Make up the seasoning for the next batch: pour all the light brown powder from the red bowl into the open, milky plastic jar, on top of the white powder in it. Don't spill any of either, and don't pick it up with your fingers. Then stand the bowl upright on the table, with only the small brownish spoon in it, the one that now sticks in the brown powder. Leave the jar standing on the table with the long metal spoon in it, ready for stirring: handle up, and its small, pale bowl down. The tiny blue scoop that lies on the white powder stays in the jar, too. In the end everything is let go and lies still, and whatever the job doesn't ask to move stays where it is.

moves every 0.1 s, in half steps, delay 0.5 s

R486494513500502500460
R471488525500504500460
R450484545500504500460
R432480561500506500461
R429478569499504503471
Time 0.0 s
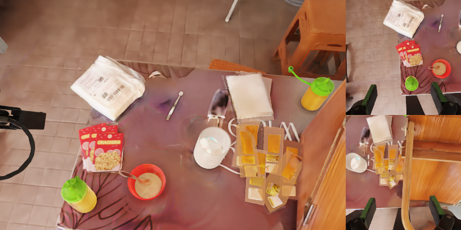C561 R587617289504589546599502488086e555570143 L429615311507589546599500486086e424569162

R426490574499504503481
R425500579499504503491
R424510579499506503500
R439508563497504503500
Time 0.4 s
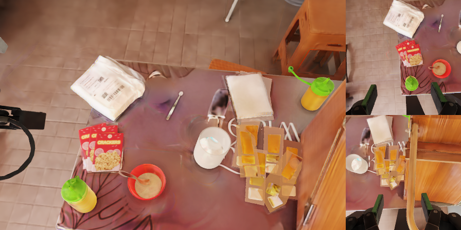C561 R582616292506589546599501486053e555568145 L429615311507589546599500486086e424569162

R440518561498504505500
R439526563499504504500
R432536568499504504500
R443530556
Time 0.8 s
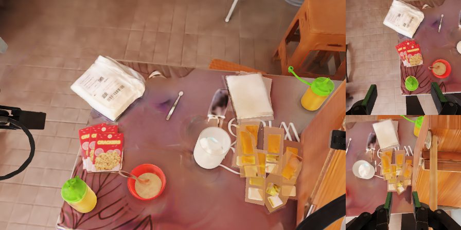C561 R572616301507589546599500485033e556562152 L429615311507589546599500486086e424569162

R442536554499504504500
R443542556499506504500
R438550559501506504500
R449540549
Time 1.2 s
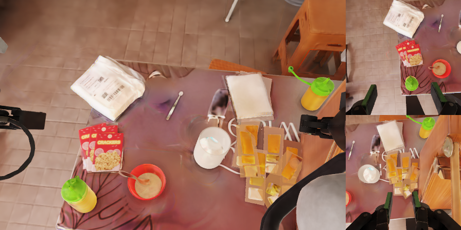C561 R564621308508589545599500483033e556556160 L429615311507589546599500486086e424569162

R452544550
R453548554499506503500
R450556557501506502500
R461544552
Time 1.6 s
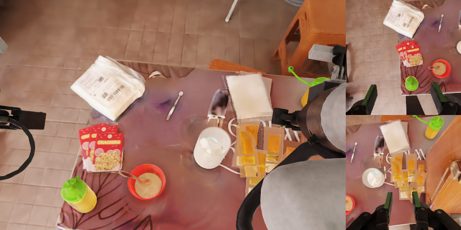C561 R556628314508589544598500481033e555551169 L429615311507589546599500486086e424569162

R461548554
R460550556500506500500
R455556560500506500500
R461546554
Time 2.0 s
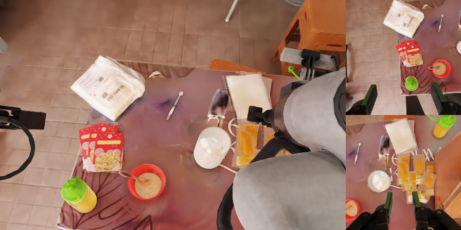C561 R549636319508589544598501480033e554548178 L429615311507589546599500486086e424569162

R460548556
R457550559500506500500
R449558562
R457546553
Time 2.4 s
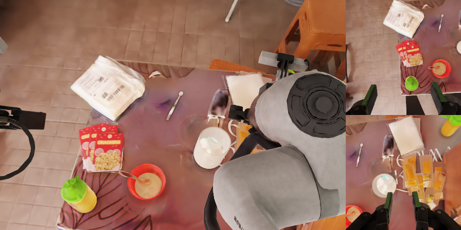C561 R542644325509590544598501478033e552545189 L429615311507589546599500486086e424569162

R453550554
R452552559501504504500
R447558562501506504500
R453546554500504506500
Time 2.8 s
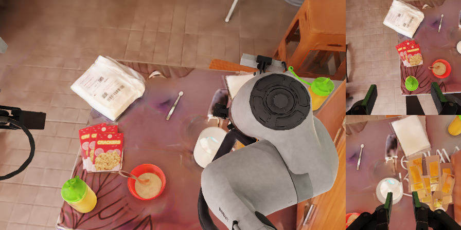C561 R537652330511590543597499477033e551544201 L429615311507589546599500486086e424569162

R452550557499506509500
R451552559500506506500
R447560561499506503500
R443566562499508503500
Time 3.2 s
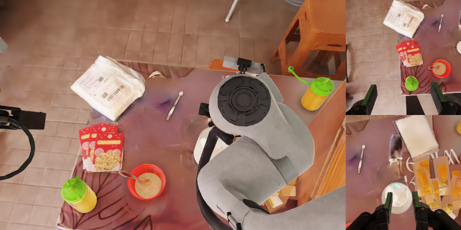C561 R531661336513589543597498476033e553544214 L429615311507589546599500486086e424569162

R440570565497508503500
R449560560499508503500
R449562560498508501500
R449564562500508500500
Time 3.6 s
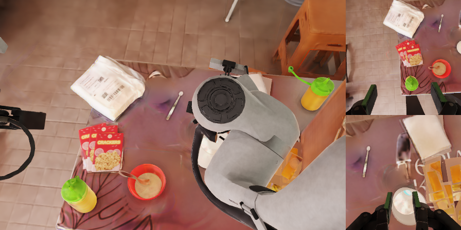C561 R524669342511589543597500474033e559547229 L429615311507589546599500486086e424569162

R461548552499506498500
R461548552499506498500
R461550554501506497500
R459550554503508497500
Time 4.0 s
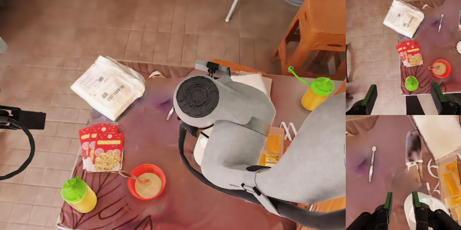C561 R517678348511590542596501472033e564553244 L429615311507589546599500486086e424569162

R458554555501508497500
R461552552501508497500
R463548551501508497500
R468544549503510497500
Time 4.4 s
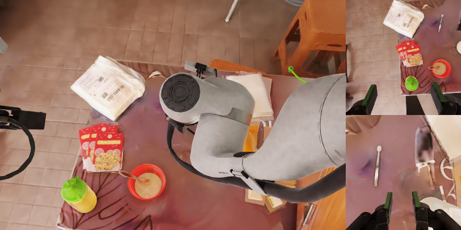C561 R511686353512591540595501470033e564560255 L429615311507589546599500486086e424569162

R469540546503510497500
R471536544503508497500
R474530541503508497500
R483520536503506497500
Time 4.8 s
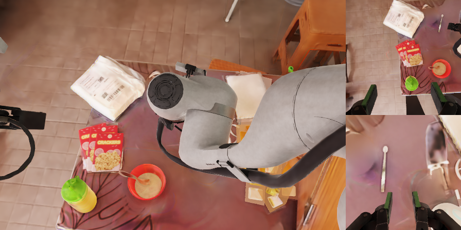C561 R505693358513591539594501467033e561568263 L429615311507589546599500486086e424569162

R486516532503506497500
R489514529505506496500
R490514527505506496500
R493510523505506496500
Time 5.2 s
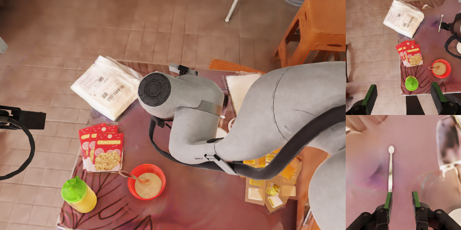C561 R500699362514591538593501464033e559574268 L429615311507589546599500486086e424569162

R493510522502506495500
R491508524502506495500
R489510525502506495500
R493508522503506497500
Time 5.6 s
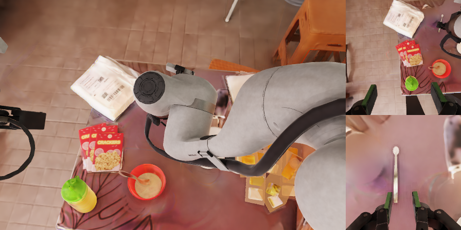C561 R498702364514591538593501462033e557577271 L429615311507589546599500486086e424569162

R495506516503506497500
R499502515503504497500
R500498513503504497500
R500496513503504497500
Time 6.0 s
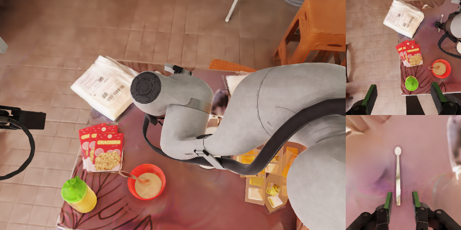C561 R497704365515591538592501461033e556579272 L429615311507589546599500486086e424569162

R500496513503504497500
R499498511
R500500506
hold
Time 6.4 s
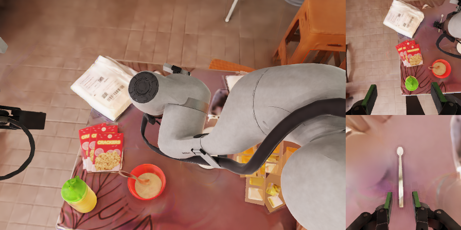C561 R496705366515591537592501460033e555581273 L429615311507589546599500486086e424569162

hold
hold
hold
hold
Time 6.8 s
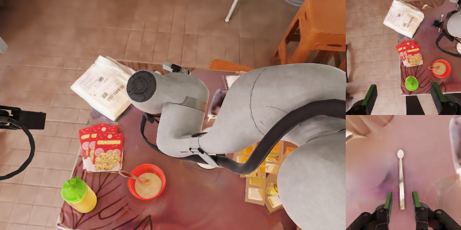C561 R496704367517591538591500459033e554581273 L429615311507589546599500486086e424569162

hold
R500504500
R499510503
R499510503
R499514504
R498516507
R498514507
R498512505
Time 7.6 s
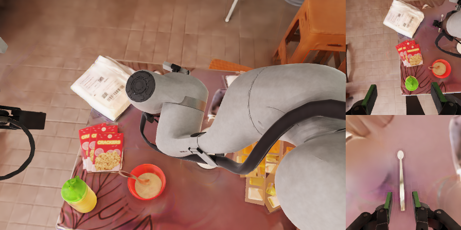C561 R497705367517591538591500458033e554581273 L429615311507589546599500486086e424569162

R496510506
R495508504
R495510504
R497510503
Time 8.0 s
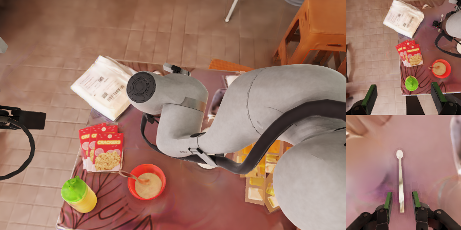C561 R497707368518591538591499458033e554583274 L429615311507589546599500486086e424569162

R497510503
R495510504
R495510504
R495510504
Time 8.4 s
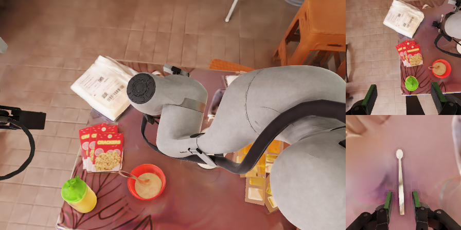C561 R497708368518591538591499458033e553584274 L429615311507589546599500486086e424569162

R495512504
R494516502
R494518502
R500500500500500500500
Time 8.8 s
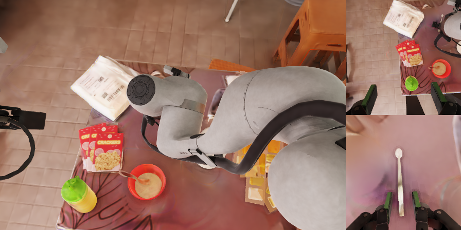C561 R497709368519591538591499458033e553584275 L429615311507589546599500486086e424569162

hold
hold
hold
R500498500500500500466
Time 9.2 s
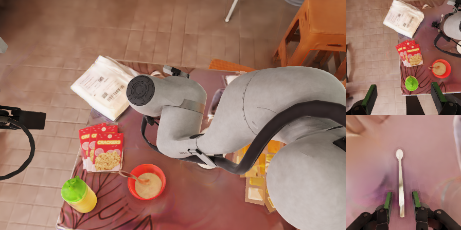C561 R497709368519590538591499458033e553585275 L429615311507589546599500486086e424569162

R500496500500500500466
R499498498500500500469
R501498497500500500479
R501498497500500500489
R501498497498500501493
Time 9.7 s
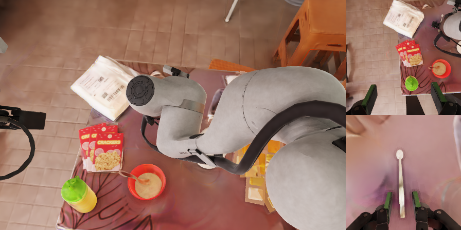C561 R497709369519590538591499458031e553585275 L429615311507589546599500486086e424569162

R502478495498500501494
R504458494498500501494
R514424478487494500493
R527392461477484500494
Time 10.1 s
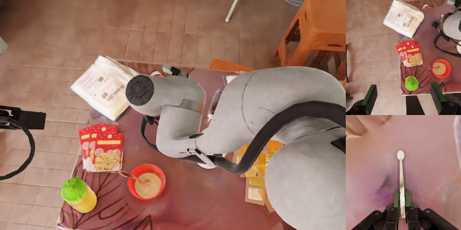C561 R497709369519590539591499458007e552584275 L429615311507589546599500486086e424569162

R544372436466478499494
R561362418461472498493
R574366401457470498493
R578372389457468498494
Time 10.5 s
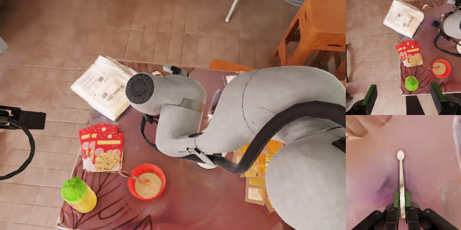C561 R497706369518591538590500457007e554582273 L429615311507589546599500486086e424569162

R579378384455468499494
R578382382458466500493
R574394390458466500494
R570406397458466500494
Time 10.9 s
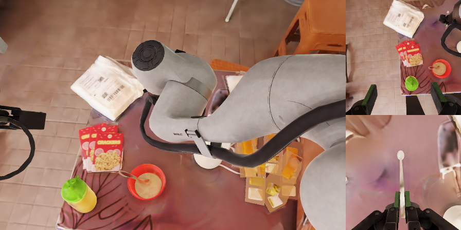C561 R502688363514596522594494466007e560572266 L429615311507589546599500486086e424569162

R560428412458468500494
R550444424458468500494
R540456438456468502494
R533460448455468505494
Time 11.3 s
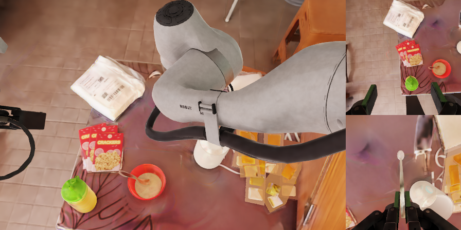C561 R512670348512599501598489481007e566562256 L429615311507589546599500486086e424569162

R529468456454470507494
R525476462455470509494
R520488466455472509494
R514494472456474509494
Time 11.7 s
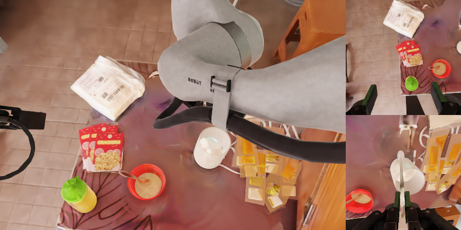C561 R521661336515597481599484498007e568558251 L429615311507589546599500486086e424569162

R507498483465480508494
R506502492469482509494
R509502495473482507494
R511502496472482505494
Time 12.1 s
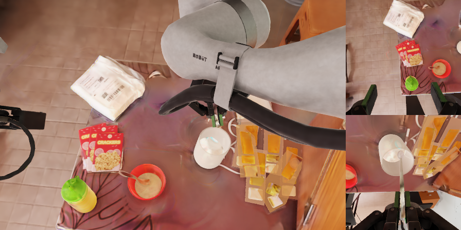C561 R527657328519591463598486515007e569561255 L429615311507589546599500486086e424569162

R511500501479484505494
R511502502478484503494
R514502504476482504494
R515502506476482504493
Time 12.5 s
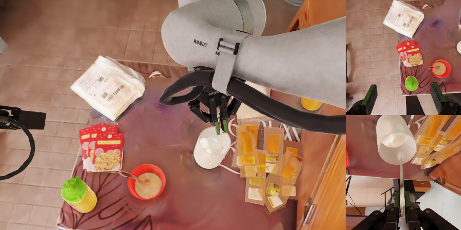C561 R528658324521584449596492526007e569566261 L429615311507589546599500486086e424569162

R512502511484486503493
R509500514491490503494
R509496514496494501493
R509492514
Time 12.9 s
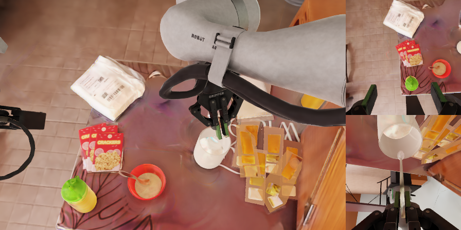C561 R529659322524577441594496533007e569571265 L429615311507589546599500486086e424569162

R511492513
R511492513
R508494512
R504498507
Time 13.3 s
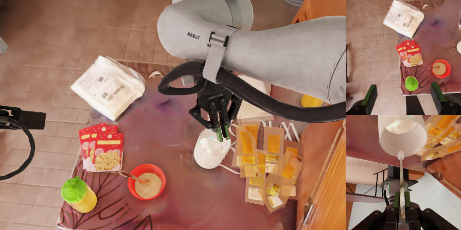C561 R529660321525573436593499536007e567574269 L429615311507589546599500486086e424569162

R501500504
hold
hold
hold
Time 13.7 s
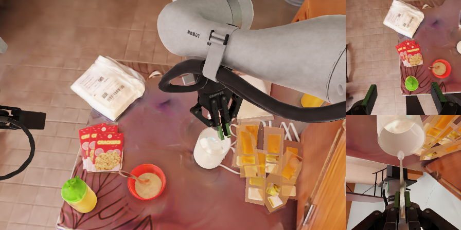C561 R530659322526573437593499538007e567575269 L429615311507589546599500486086e424569162

hold
hold
R500516500 L508516499496512506460
R501532497 L515530499491524511460
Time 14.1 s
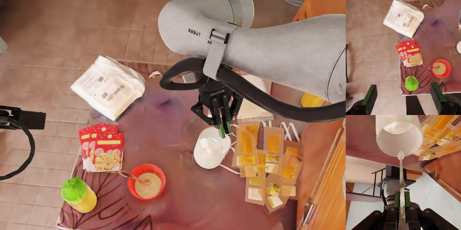C561 R530659323526573437592500538007e567576270 L429615311507589546599500486086e424569162

R499550498502500499493 L529556498489534517460
R499564498 L538574500486538520462
R499562498504502499493 L537572502487532517472
R499556496 L538576506491530516483
R499550498506502498493 L539578508491530516492
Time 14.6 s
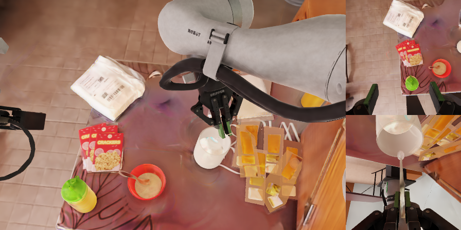C561 R530660323527573436592500538007e567576270 L429616311507589545598501483072e423569162

R499546498506502498493 L541586507491532518500
R499536496506502498493 L532566506494524515500
R499534496506504498493 L532566508494526515500
R499532496506504498493 L534570507493530517500
